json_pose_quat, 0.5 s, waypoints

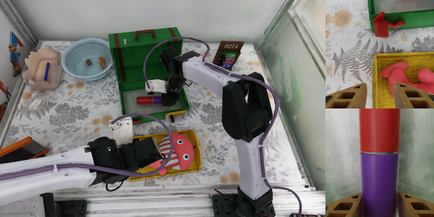R 403 -62 33, 2 24 -97, 100 0 2, 32. L 189 76 107, 58 3 -82, 9 -100 3, 27. Camera -5 1 702, 48 -7 -88, -4 -100 6
{"right": {"position": [0.403, -0.062, 0.033], "rotation": [0.077, -0.701, -0.703, -0.094], "gripper": 0.032}, "left": {"position": [0.189, 0.076, 0.107], "rotation": [0.000, 0.952, 0.045, 0.303], "gripper": 0.027}}

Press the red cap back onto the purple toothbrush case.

{"right": {"position": [0.396, -0.059, 0.024], "rotation": [0.090, -0.699, -0.704, -0.082], "gripper": 0.022}, "left": {"position": [0.186, 0.083, 0.103], "rotation": [-0.014, 0.953, 0.045, 0.299]}}
